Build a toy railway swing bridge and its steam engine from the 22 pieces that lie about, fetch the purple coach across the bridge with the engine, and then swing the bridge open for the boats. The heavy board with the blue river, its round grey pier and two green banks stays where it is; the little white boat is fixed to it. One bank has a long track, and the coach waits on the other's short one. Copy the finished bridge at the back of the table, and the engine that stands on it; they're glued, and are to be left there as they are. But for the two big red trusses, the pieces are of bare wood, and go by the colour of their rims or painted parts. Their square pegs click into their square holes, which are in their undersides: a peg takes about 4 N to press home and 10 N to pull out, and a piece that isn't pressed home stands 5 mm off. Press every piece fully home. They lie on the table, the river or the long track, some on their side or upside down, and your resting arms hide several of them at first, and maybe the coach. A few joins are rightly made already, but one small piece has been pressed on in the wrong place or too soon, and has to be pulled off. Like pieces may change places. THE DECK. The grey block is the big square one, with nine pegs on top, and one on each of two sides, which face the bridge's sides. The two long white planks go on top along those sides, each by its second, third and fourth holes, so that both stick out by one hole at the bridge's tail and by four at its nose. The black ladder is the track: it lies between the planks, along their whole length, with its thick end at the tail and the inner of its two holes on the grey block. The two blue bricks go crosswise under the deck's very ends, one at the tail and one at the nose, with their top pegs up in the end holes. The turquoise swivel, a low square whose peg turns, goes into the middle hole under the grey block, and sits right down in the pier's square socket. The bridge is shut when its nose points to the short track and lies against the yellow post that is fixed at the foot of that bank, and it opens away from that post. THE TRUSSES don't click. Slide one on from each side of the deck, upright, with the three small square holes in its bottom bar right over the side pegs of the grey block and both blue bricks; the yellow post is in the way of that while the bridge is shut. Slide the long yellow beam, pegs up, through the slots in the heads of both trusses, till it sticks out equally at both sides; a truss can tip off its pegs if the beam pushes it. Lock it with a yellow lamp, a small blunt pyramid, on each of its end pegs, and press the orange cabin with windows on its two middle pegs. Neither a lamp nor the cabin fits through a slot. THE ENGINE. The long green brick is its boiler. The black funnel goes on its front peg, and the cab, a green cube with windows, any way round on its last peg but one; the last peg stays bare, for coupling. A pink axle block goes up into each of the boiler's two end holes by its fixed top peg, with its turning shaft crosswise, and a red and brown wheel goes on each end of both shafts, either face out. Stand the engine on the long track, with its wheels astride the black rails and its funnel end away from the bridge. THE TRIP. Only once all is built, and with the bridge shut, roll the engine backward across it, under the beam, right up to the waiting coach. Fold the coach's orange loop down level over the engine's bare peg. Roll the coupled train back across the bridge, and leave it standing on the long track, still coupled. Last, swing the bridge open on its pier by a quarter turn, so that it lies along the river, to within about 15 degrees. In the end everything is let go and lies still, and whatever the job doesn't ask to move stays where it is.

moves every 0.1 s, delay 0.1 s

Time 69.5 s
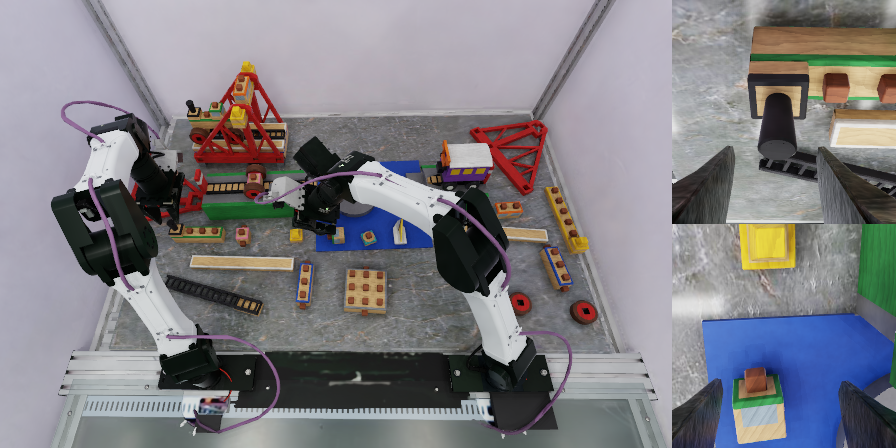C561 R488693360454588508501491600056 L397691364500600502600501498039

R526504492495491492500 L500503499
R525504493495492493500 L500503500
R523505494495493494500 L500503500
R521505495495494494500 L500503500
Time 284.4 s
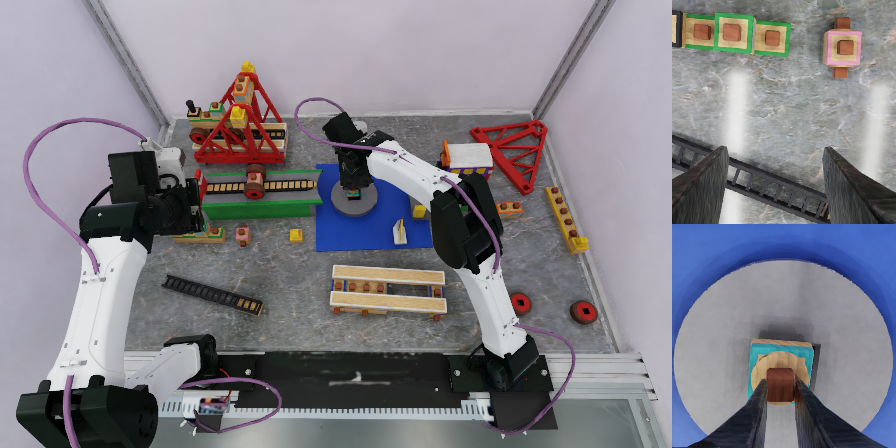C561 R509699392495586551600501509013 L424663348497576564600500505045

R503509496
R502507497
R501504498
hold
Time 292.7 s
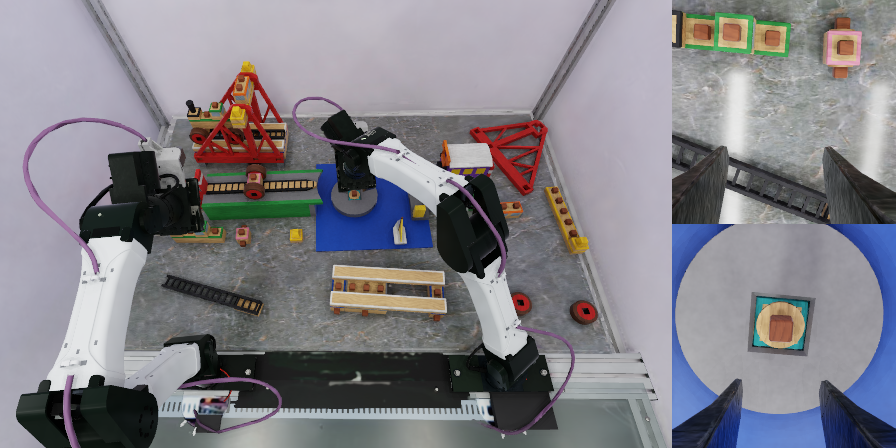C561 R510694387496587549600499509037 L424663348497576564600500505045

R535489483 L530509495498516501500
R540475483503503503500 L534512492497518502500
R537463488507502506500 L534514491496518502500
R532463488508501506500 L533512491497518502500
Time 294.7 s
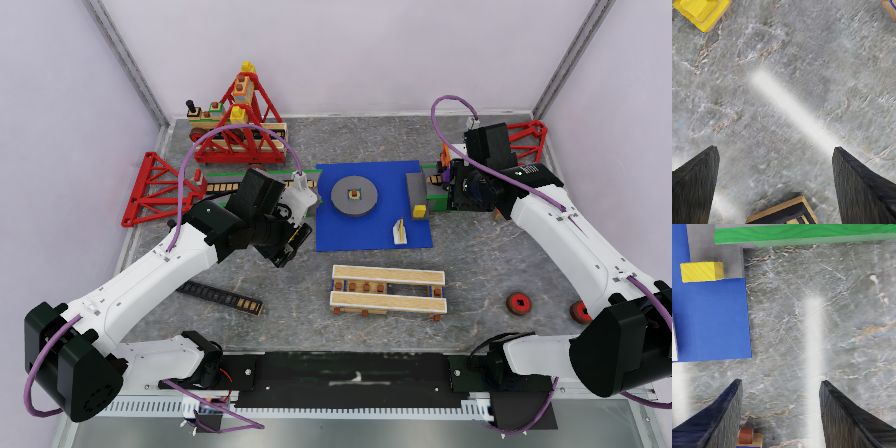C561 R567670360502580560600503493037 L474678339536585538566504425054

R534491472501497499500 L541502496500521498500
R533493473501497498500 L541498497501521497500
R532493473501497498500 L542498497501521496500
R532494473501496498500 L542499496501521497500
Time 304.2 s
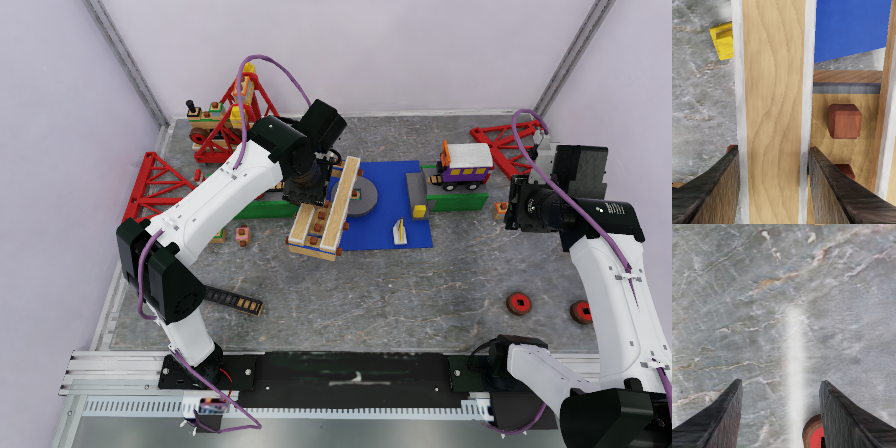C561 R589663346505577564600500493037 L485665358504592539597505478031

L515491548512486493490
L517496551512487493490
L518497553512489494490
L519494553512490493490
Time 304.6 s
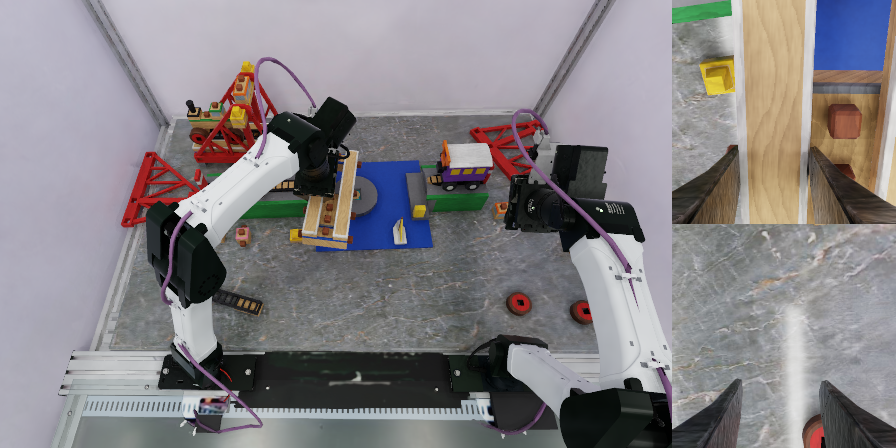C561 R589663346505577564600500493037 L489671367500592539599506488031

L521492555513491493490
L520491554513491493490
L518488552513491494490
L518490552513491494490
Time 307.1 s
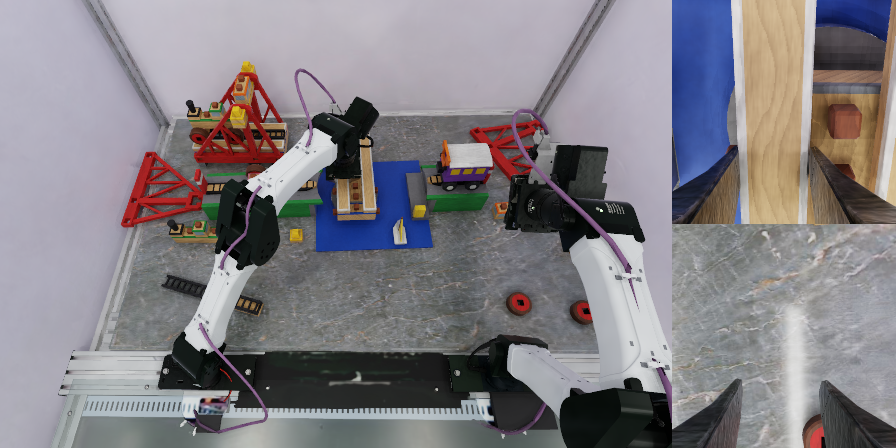C561 R589663346505577564600500493037 L502692394497588548600502502031

L502487505504499498490
L505488502503500497490
L505488500503501498490
L506488500502501498490
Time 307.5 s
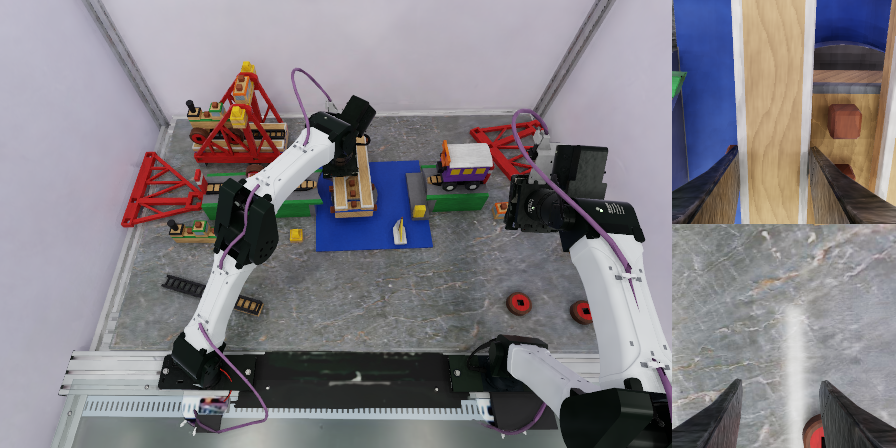C561 R589663346505577564600500493037 L500692396496587549600502505031

L505488500502501498490
L505488500502501498490
L504489500502501498490
L504489501502501498490
L503491501
L503495501
L502499501
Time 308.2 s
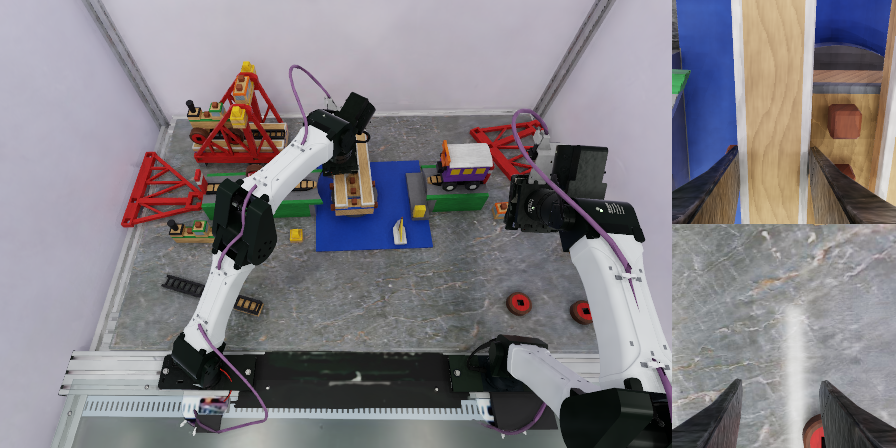C561 R589663346505577564600500493037 L500689396497586550600501505031

hold
L502502500
L502502500
L501502500
L501502499
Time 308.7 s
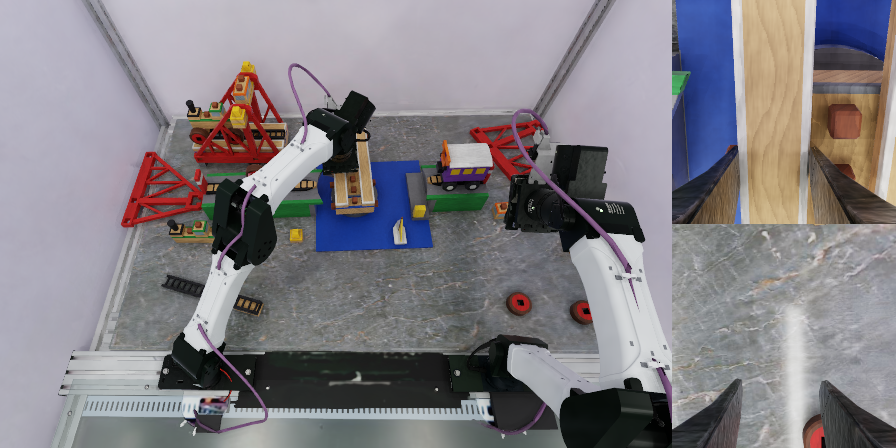C561 R589663346505577564600500493037 L501688396497586551600500505031

L501503499
L501503499
L503504497
L505505495498501499490
L507505494
L506508495
L504509496
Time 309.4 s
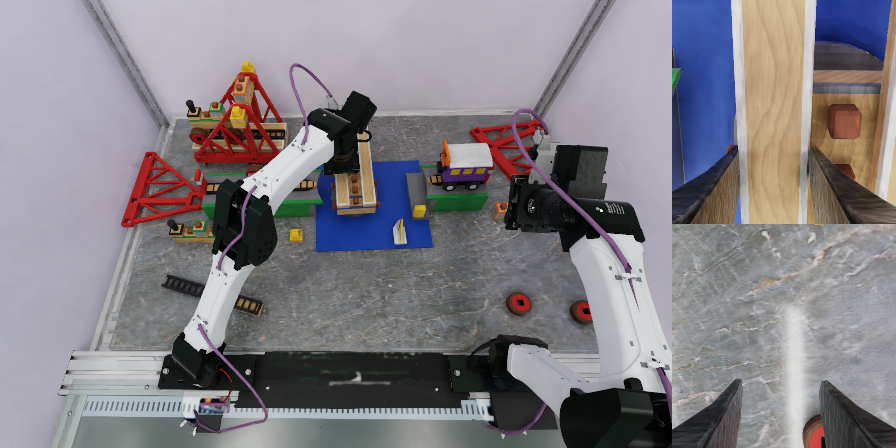C561 R589663346505577564600500493037 L502688396498586551600500504031

L502509497
L500509498
L499509498
L499510498
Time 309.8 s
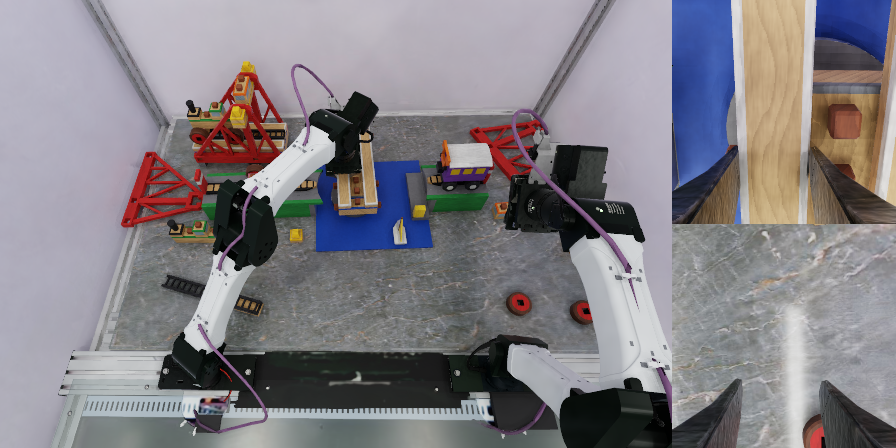C561 R589663346505577564600500493037 L503688396499586551600499503031

L499510498
L499510497
L499509497
L499508497
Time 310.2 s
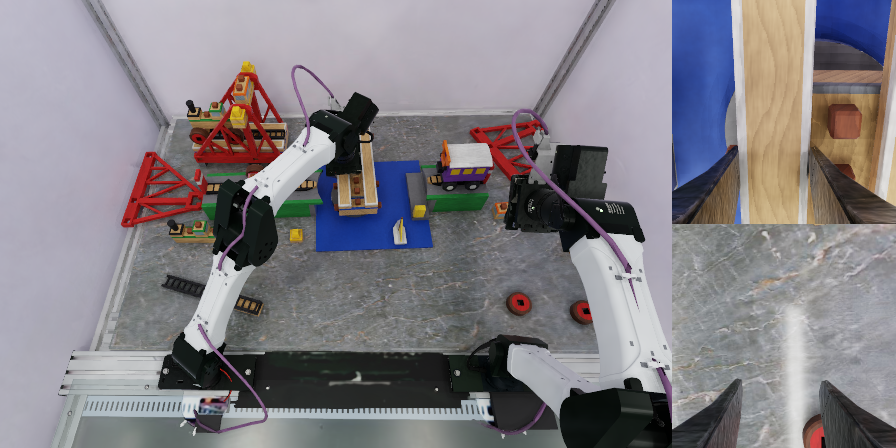C561 R589663346505577564600500493037 L503689396499586551600499503031

L499503499
hold
hold
hold
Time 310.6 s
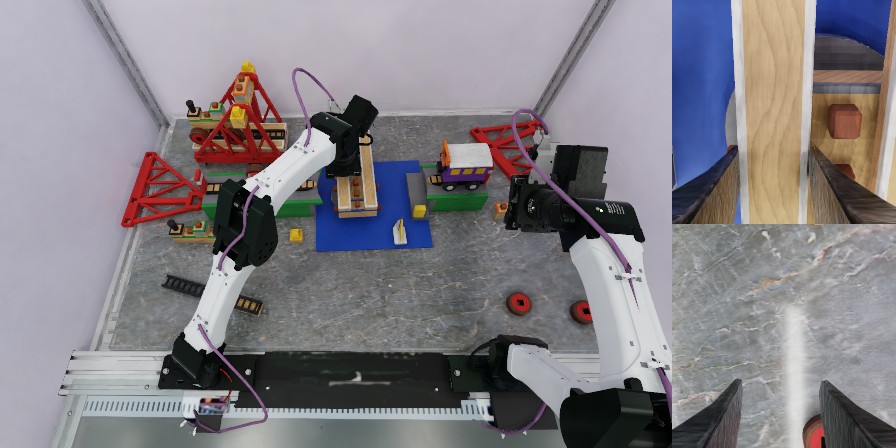C561 R589663346505577564600500493037 L503691395499587550600499503031

L497498502
L494496503
L495498503
L496500502
L496500502
L496500502
L496499502
L496498503
L496498503
L496498502
L496498502
L496498502
L497498502
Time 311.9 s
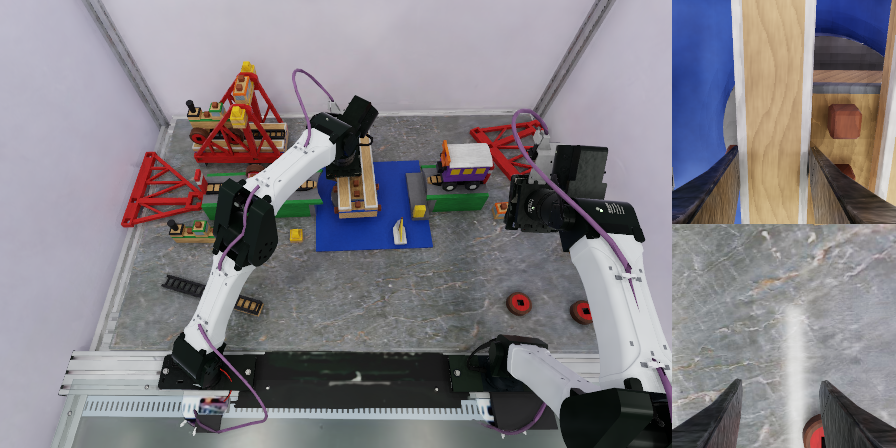C561 R589663346505577564600500493037 L502691395499587549600499504031

L497498501
hold
hold
L501498500
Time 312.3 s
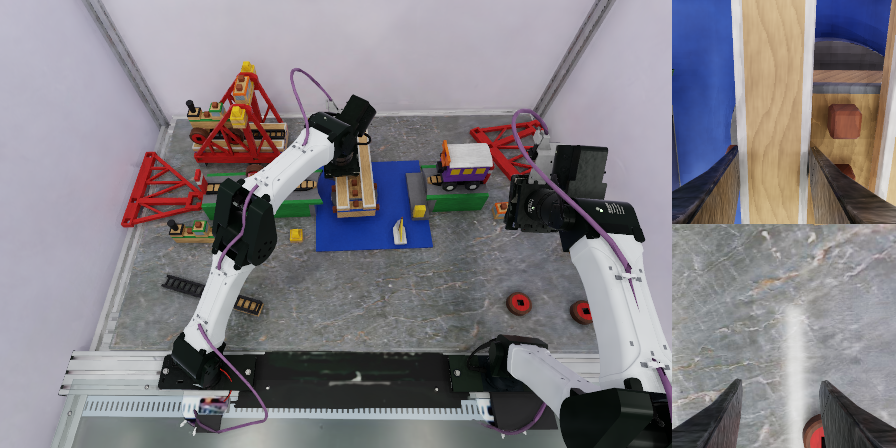C561 R589663346505577564600500493037 L501691395499587549600499504031

L501498500
L501498500
L501498500
L501498500
L501498500
L501498500
L501498500
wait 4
L503502499
L504504498
L505504498
L503506498
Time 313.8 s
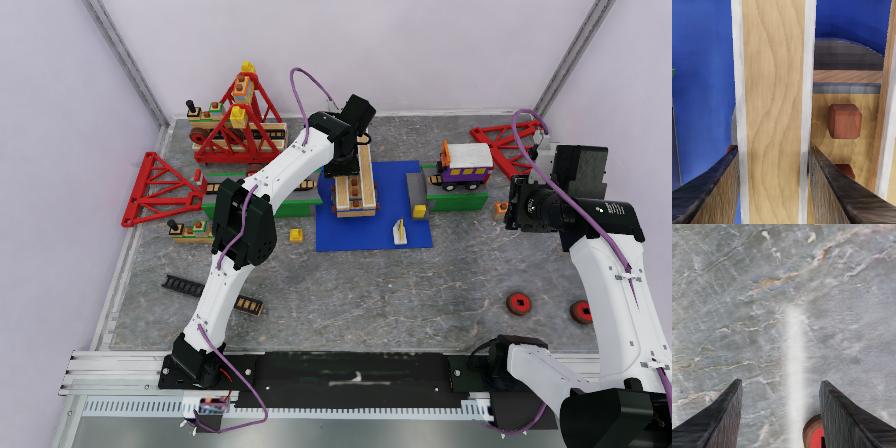C561 R589663346505577564600500493037 L502691396499587550600499503031

L502508498
L501509498
L502509499
L502507499
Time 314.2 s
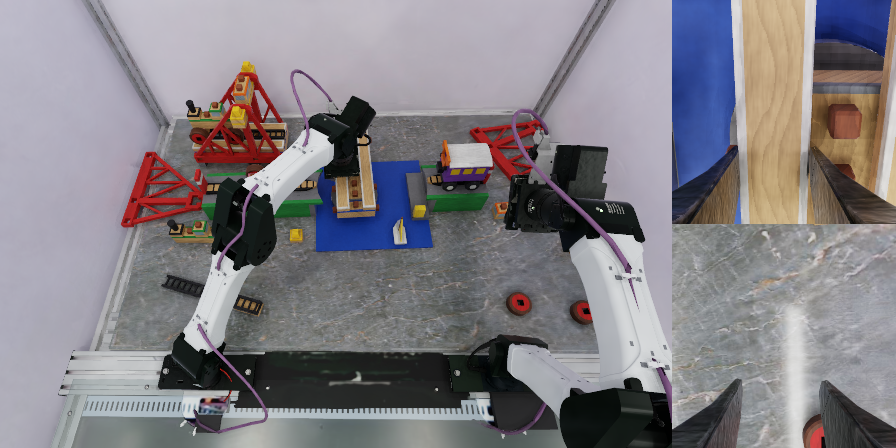C561 R589663346505577564600500493037 L502692396499587550600499503031

L502505499
L501506498
L501505498
L501505498
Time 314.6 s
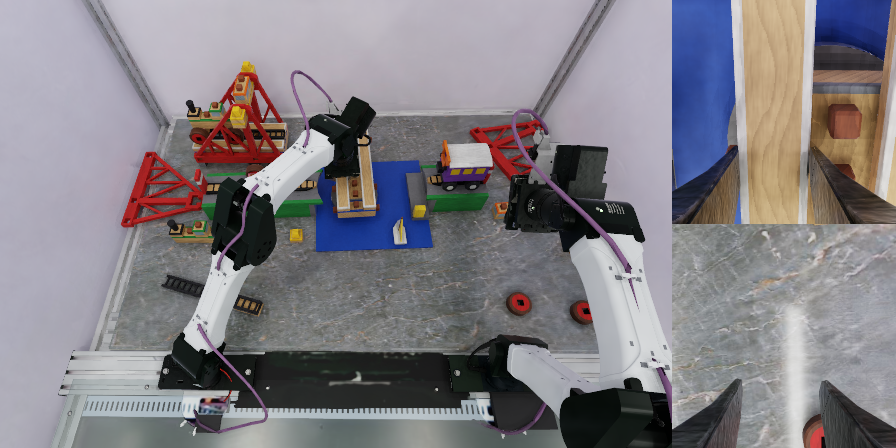C561 R589663346505577564600500493037 L502692396499586550600499503031

L501505498
L501505498
L501505498
L501505498
L501505498
L500505498
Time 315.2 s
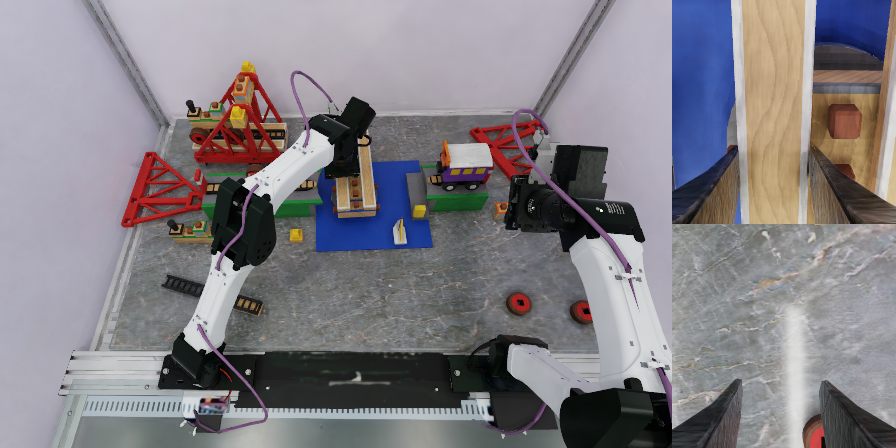C561 R589663346505577564600500493037 L502692396500586550600499503031

L500505498
L499505498
L499505498
L499505498
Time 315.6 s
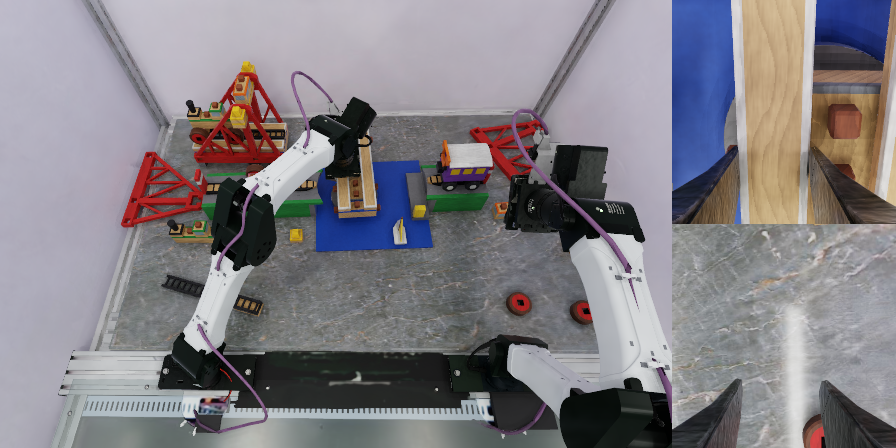C561 R589663346505577564600500493037 L502692396500586551600498504031

L499504498
L499504499
L499504499
L499504499
L499504499
L499504499
L499504499
L499504499
L499504499
L499504499
L499497500
L500490501500500500490
L498488500
L498485501500500501490
L499488504
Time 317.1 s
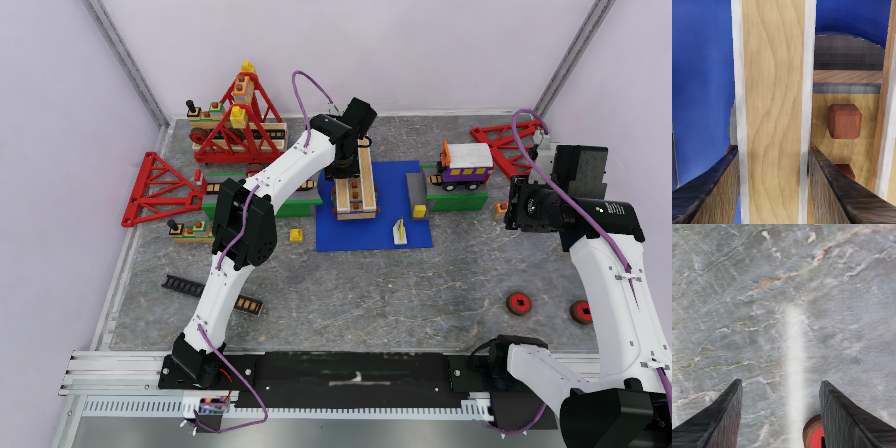C561 R589663346505577564600500493037 L501692394498587549600500504031

L500492505
L501495506
L501496506
L501495506
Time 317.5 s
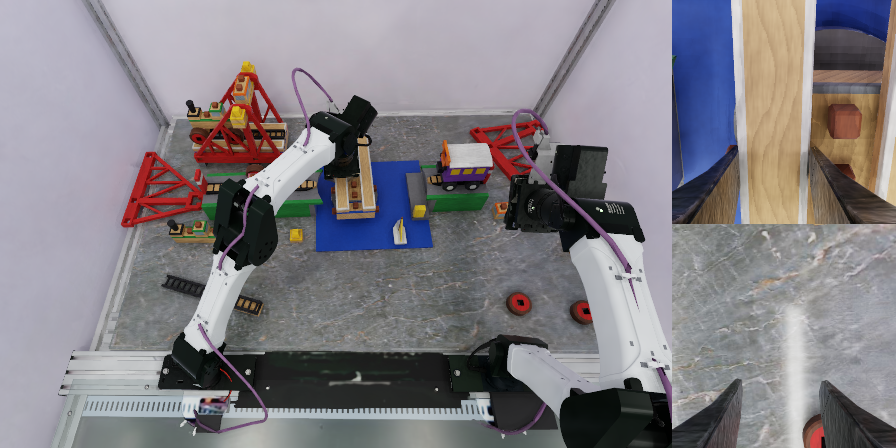C561 R589663346505577564600500493037 L501691394497588548600501504031

L501496506
L501495506
L501496506
L501496506
L501496506
L501496505
L501495505
L501496504
L501496504
L501497503
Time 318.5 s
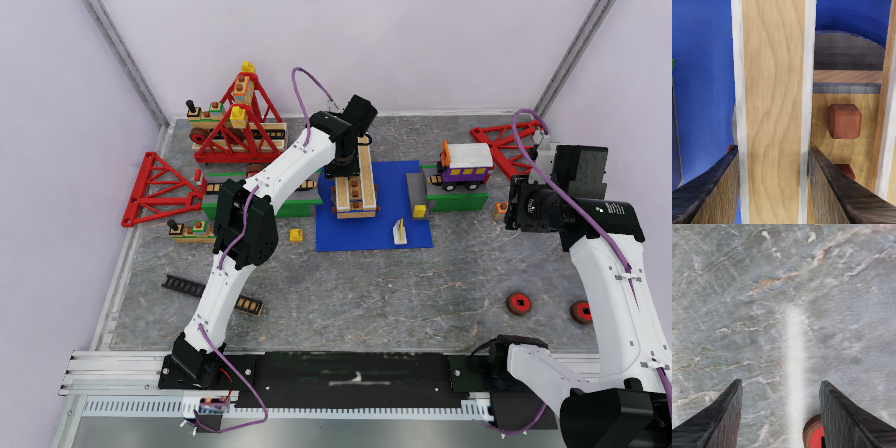C561 R589663346505577564600500493037 L502691395498587549600500504031

L500498501
hold
hold
hold
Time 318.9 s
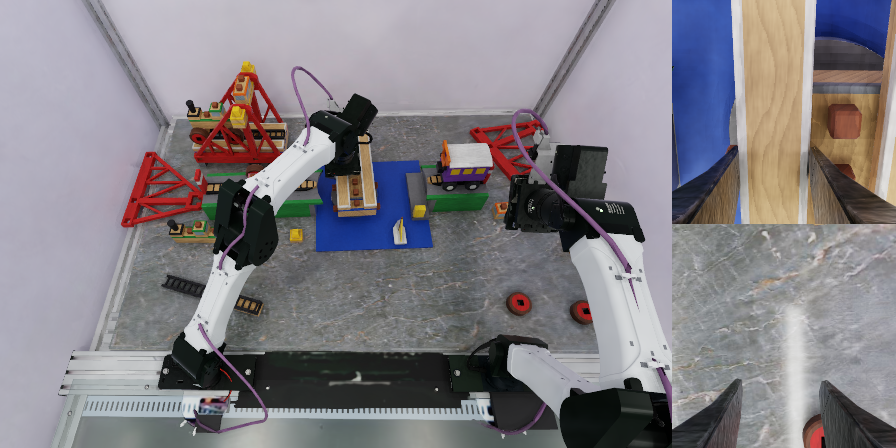C561 R589663346505577564600500493037 L502690395498587550600500504031

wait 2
L498499499
L497498499
L498500499
L498501499
L498501499
L499501499
L498502499
L498502499
L498502499
L498501498
L498500499
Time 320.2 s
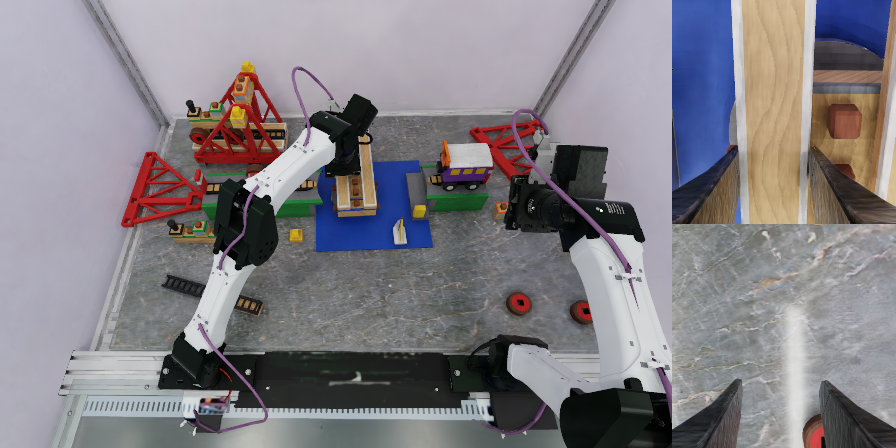C561 R589663346505577564600500493037 L502691396498587550600500503031

hold
L499498500
L499498500
L500498500
L500497500
L500497500
L500497500
L500497500
L500497500
L500497500
L500497500
L500497500
L500497500
L500497500
L500497500
L500497500
L500497500
L500497500
L500499501
L500500501
L500502501
L499503501
L500505501
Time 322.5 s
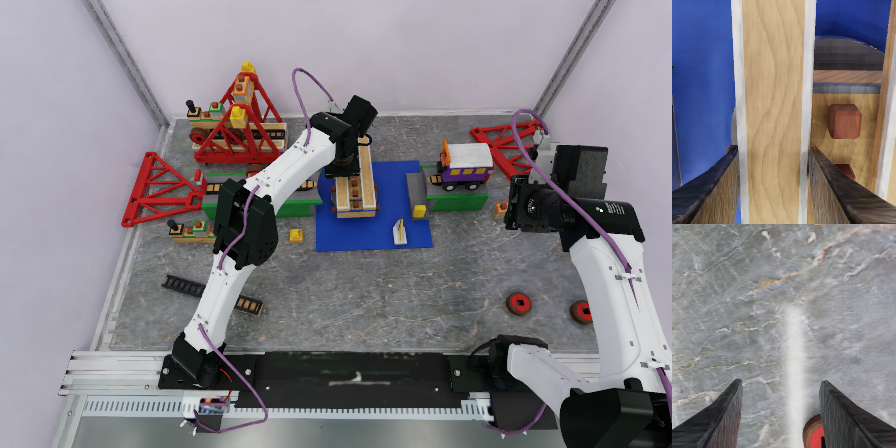C561 R589663346505577564600500493037 L502691395498587549600501503031

L500505501
L501504502
L501505502
L501505502
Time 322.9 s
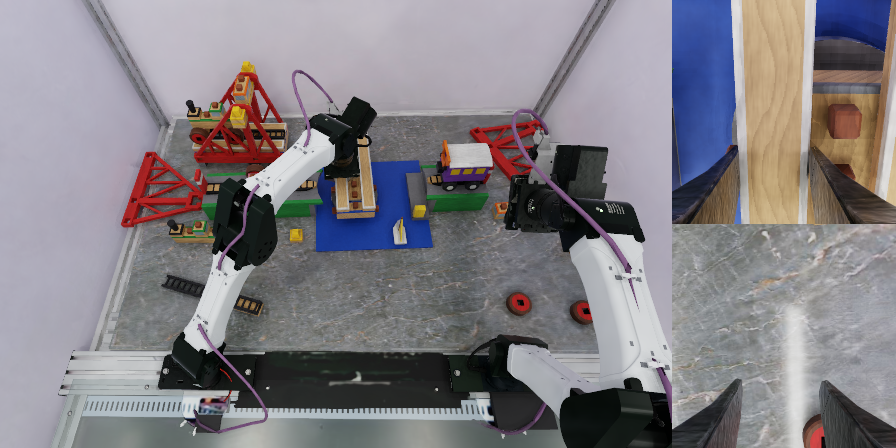C561 R589663346505577564600500493037 L501692395498587549600501504031

L500505501
L500504500
L500504500
L500503500
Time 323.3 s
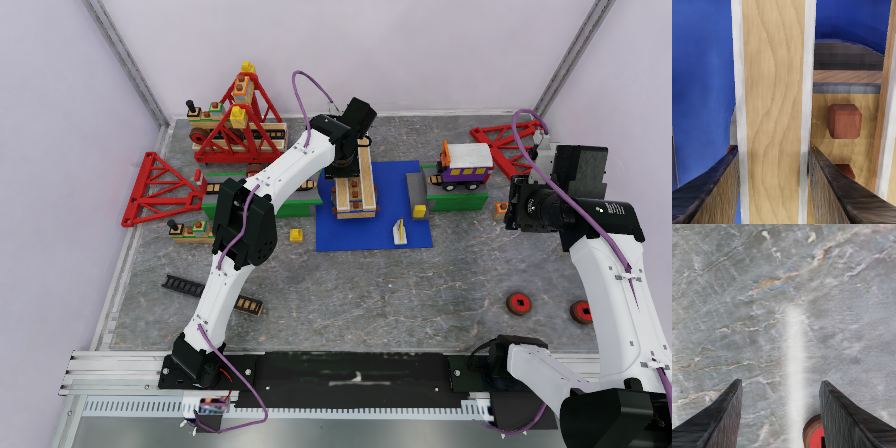C561 R589663346505577564600500493037 L502693395498587550600500503031

L500503500
L500503500
L500502500
hold
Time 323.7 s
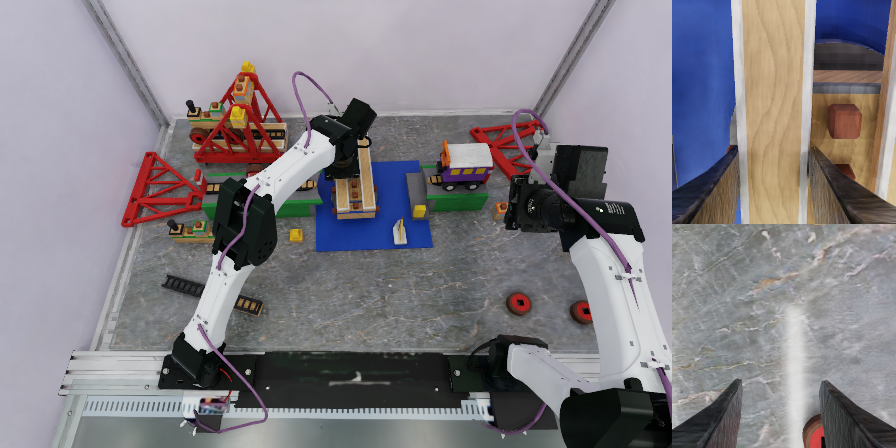C561 R589663346505577564600500493037 L502693395498587550600500503031

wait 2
L500502500
L500505500
L498512496498500501490
L496519493495500503490
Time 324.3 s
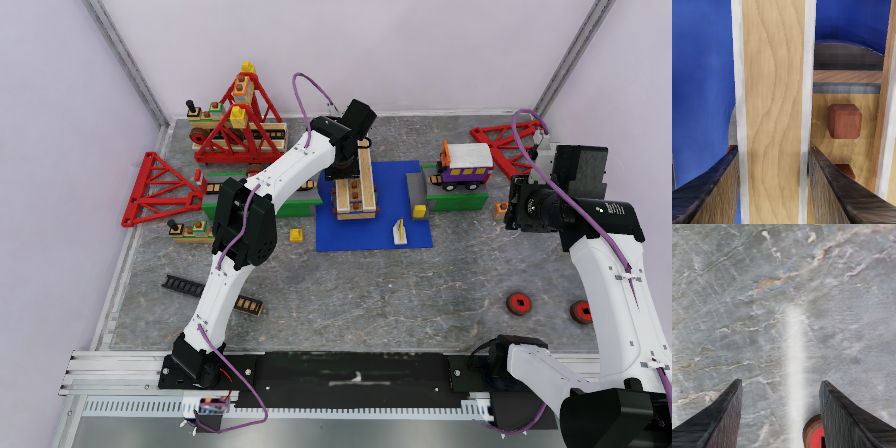C561 R589663346505577564600500493037 L502694395498587550600500503031

L494524490493500504490
L493529487491500505490
L492532485490500506490
L492532485490500506490
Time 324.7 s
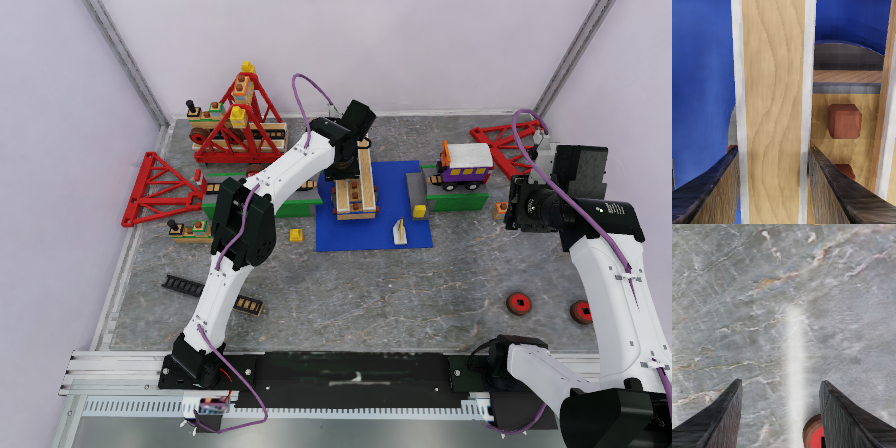C561 R589663346505577564600500493037 L502694395499587550600500503031

L491534484489501506490
L491537482488501507490
L490539481487501507490
L489540479486501508490
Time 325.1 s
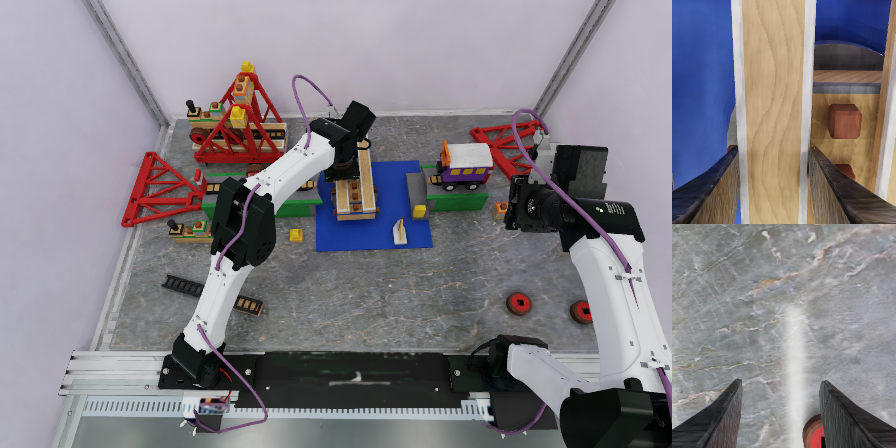C561 R589663346505577564600500493037 L502695395499587550600499503031

L489542478485501508490
L488544477485501509490
L488544477485501509490
L488543477485501509490
L488543477485501509490
L488543477485501509490
L488543477485501509490
L488543477485501509490
L488543477485501509490
L488541478486501509490
L489539479487501508490
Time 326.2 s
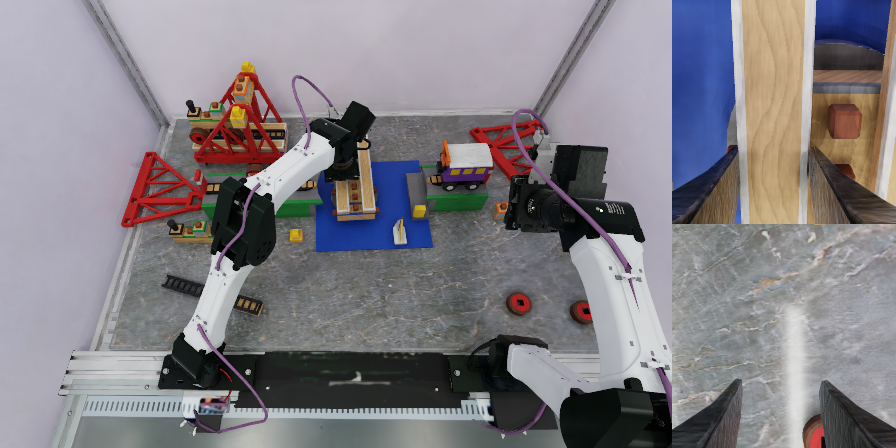C561 R589663346505577564600500493037 L502695395499587549600499503031

L492529485490501506504
L495518490494500504500
L498508496497500501508
L501498501500500499500
L500499500500500500524
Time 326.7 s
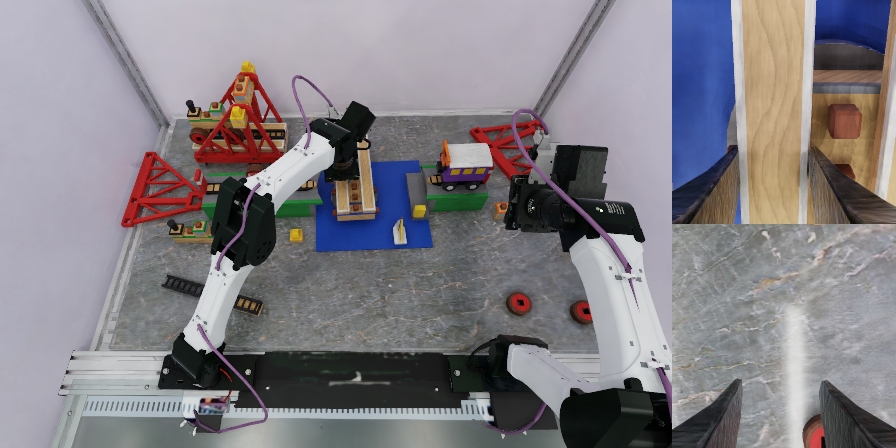C561 R589663346505577564600500493037 L502695395499587549600499503031

L500499500500500500524
L500499500500500500518
L503499499
L503499499
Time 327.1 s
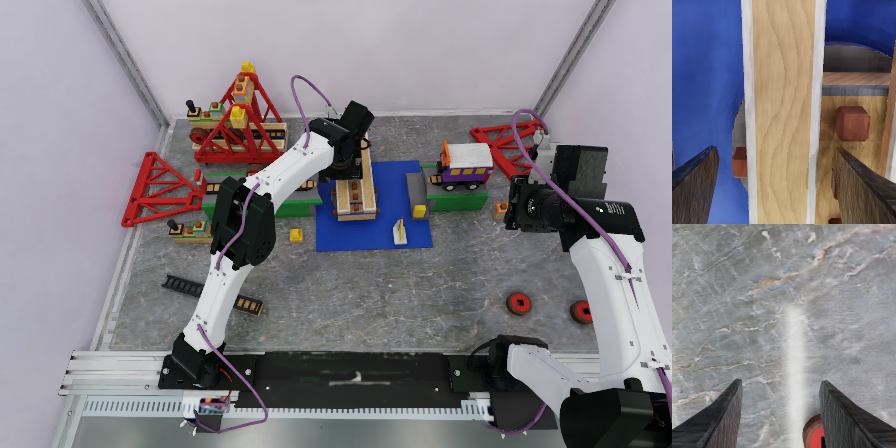C561 R589663346505577564600500493037 L501695396498587549600500504054

L503499499
L503499499
L502499499
L502499499
R485503497500496500500 L503491496
R471506494500492500500 L504483493
R458509491501489500500 L504475491
R470508491501493500500 L504476491
